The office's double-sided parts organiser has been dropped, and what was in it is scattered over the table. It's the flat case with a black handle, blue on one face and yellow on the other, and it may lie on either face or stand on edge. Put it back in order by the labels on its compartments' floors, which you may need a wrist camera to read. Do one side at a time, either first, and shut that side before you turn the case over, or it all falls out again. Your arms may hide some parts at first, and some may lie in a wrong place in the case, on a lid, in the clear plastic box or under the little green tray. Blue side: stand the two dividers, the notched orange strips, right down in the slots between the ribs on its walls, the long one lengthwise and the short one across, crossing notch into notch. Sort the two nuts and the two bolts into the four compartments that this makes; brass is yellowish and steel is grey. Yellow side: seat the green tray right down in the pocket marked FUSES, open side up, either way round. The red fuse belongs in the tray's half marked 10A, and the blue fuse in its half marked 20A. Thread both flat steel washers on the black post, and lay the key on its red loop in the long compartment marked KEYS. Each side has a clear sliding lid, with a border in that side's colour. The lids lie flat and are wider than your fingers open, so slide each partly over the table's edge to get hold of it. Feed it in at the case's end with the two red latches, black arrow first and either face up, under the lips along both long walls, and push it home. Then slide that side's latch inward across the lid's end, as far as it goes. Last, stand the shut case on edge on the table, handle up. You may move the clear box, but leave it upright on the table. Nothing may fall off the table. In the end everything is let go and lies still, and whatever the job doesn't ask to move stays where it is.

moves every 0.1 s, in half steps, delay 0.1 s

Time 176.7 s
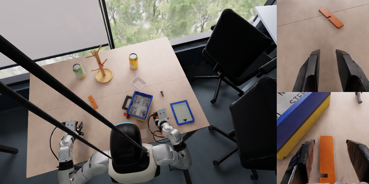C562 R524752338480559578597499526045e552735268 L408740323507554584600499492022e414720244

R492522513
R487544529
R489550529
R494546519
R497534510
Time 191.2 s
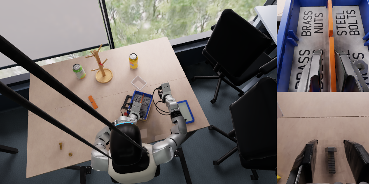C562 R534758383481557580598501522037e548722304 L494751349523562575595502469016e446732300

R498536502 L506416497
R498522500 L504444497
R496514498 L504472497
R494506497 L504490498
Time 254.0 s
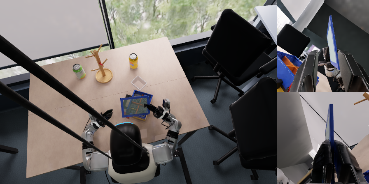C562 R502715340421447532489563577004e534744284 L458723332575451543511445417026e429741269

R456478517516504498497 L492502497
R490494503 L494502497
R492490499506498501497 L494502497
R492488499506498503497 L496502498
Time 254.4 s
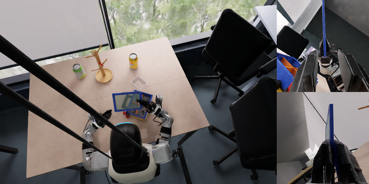C562 R495712344422446530492557582004e528743289 L457723332575449543510445417026e429741268

R492488497506496503497
R494490497
R496494498
hold
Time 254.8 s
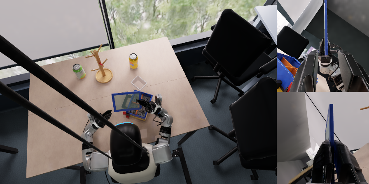C562 R494711344422445528491555583004e528743289 L457723331574449543510445417026e429741268

hold
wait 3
L511492507
L524484515
L534478518
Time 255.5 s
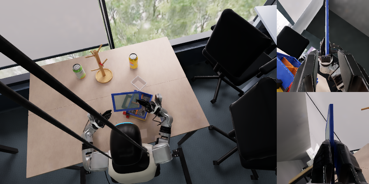C562 R494711344422444528491555583004e528743289 L457723332574449544511445417026e429741268

L538476517
L537478514
L535478514
L525486509
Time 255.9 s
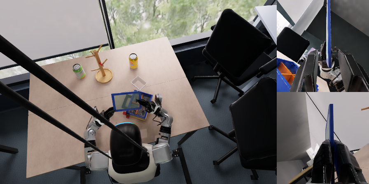C562 R494711344422444528491555583004e528743289 L462720335574449544511445417026e431742271

L516492504
L508496499
L508496499
L506496499
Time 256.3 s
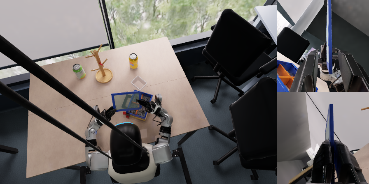C562 R494711344422444528491555583004e528743289 L464718336574449544511445417026e431742272

L506496501
L506496501
L504498500
hold
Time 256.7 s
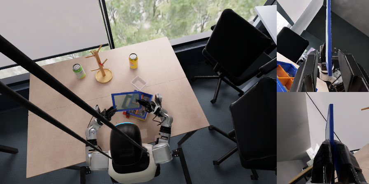C562 R494711344422444528491555583004e528743289 L465718336574449543511445417026e432742272

hold
hold
L500498500500500500474
L500500500500500500474
L500500500500500500487
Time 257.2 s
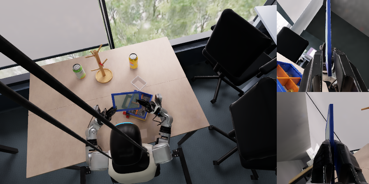C562 R494711344422444528491555583004e528743289 L465718336574449543510445417009e432742272

hold
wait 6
R500500502500500500520
R500500502500500500520
R500500500498500500515
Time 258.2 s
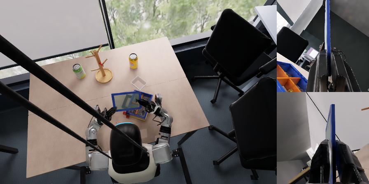C562 R494711344422444527490554583015e528743290 L465718336574449544511445417004e432742272

R502504500 L500496496
L500496496
L500496496
L500496496
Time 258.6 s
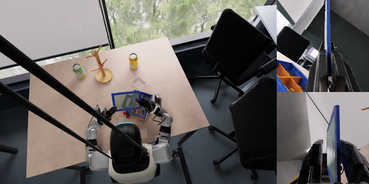C562 R493711344422444527490555583023e528743290 L465718336574450544511444418004e432742272

hold
hold
R523516493
R546532485
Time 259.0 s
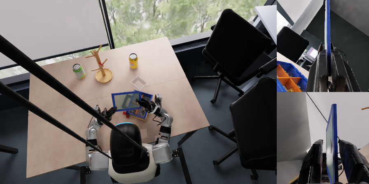C562 R494711344421445527490555583023e529743289 L465718336574449543511445417004e432742272

R547540498504500484500
R534538516508500467500
R522544539511500441500
R514548548513498425500
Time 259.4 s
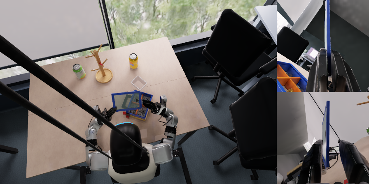C562 R501717344415454525496553585023e536741290 L465718336574449543511445417004e432742272

R515556558514498413500 L506498503517484524498
R517560560513496409500 L513494506535470548498
R519564563513498407500 L515494508548456568498
R521566561513498405500 L513492508552454571498
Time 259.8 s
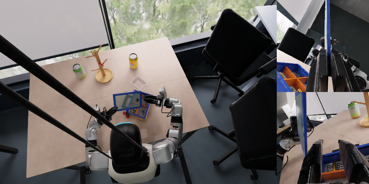C562 R503724353402499520517541590023e544729301 L466717336578456545526457413004e431742271

R525566561513498405500e506420551 L509490505556454569498
R529566562514498403500e494420550 L506488503558456567498
R533566562516498403500 L502488498562458568498
R533566562516498403500 L500490496564458568498
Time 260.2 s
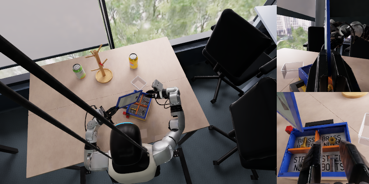C562 R506733363415549518531518593023e545715310 L468716336580473553556502417004e430741269

R531546542510500435500 L499492492567460566498
R524526521504502466500 L497492488567462566498
R517508508501504490500 L498496482569464567498
R507496507 L499500476568468569498
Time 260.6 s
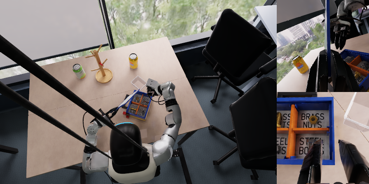C562 R509740369435574519532504595023e540710315 L468715334576483562560552440004e428741264

R505492509 L500510468570474569498
R505492509 L501520462570478571498
R503492506 L502542448570486573498
R502494504 L506560436568494575498
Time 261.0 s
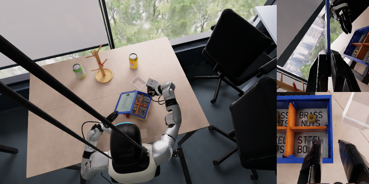C562 R510740369437575520533503594023e540709315 L467718329573489568537590475004e428740257

R500494502e506488499 L508588416552510567498
R500496502e508488499 L507610404537522559498
R496500498 L510612382506530531498
R494502497 L511602370483532508498e532480435
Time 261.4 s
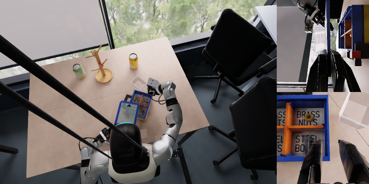C562 R510740370437575521534501594023e541708315 L468733314579499561499600502004e431738246

L507560408480522496498
L503524456491512495498
L499500490499502494498
hold
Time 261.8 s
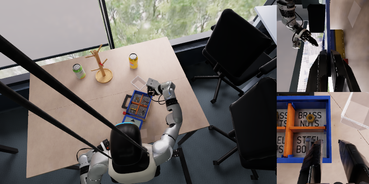C562 R510740369437575521533502594023e541708315 L470743301586506551496600495004e434736239

L500498498499500494498
L500498498499500494498
hold
hold
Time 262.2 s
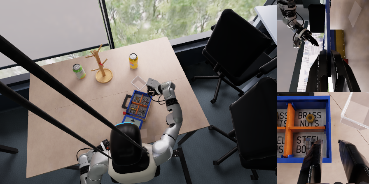C562 R510740370437575521533502594023e541708315 L470743300586505551497600495004e434736239

hold
hold
hold
R485516504
R471530507500498500500
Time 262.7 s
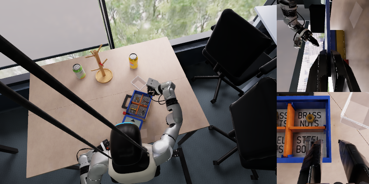C562 R510740370437575521534502594023e540708315 L470743300586504551498600495004e434736239

R473540507
R485544504
R498544502
R500546498
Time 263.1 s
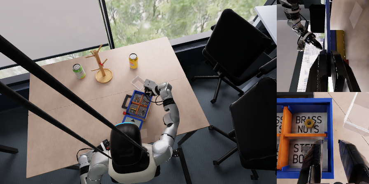C562 R505745371435573521533502594023e537710316 L470743300586504551498600495004e434736239

R502532498
R502518498
R502510498
R500508498
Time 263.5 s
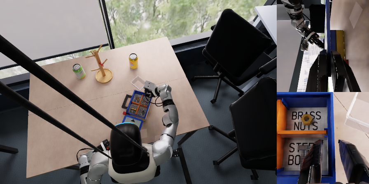C562 R505749371435573521533502594023e536712316 L470743300586504551498600495004e434736239

R500508498
R500508496
R500504498
R500504498
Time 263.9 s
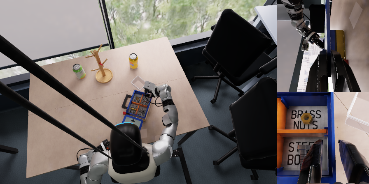C562 R505750371436574521533502594023e536712316 L470743300586504551498600495004e434736239

hold
hold
hold
R500500500500500500478
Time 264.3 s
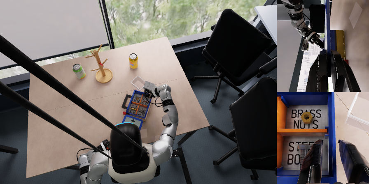C562 R505750371436574521533502595023e536712316 L470743300586504551498600495004e434736239

R500500500500500500478
R500500500500500500489
R500500500500500500493
R500500500500500500493
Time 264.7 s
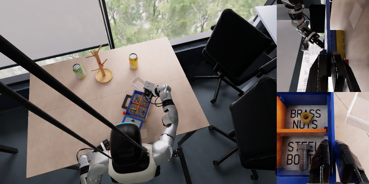C562 R506750371436574521533501594008e536712316 L470743300586504551498600495004e434736239

R500500500500500500493
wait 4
L505500507500498500498
L512502514
L514502522
L511502525
L509500525500498500498e488504513
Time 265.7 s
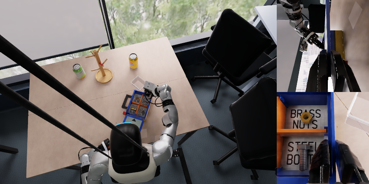C562 R506750371436574521533501594008e536712316 L471744302586505551498600494004e435736240

L505504523e488502513
L506504519
L504504517498498498498
L504506515
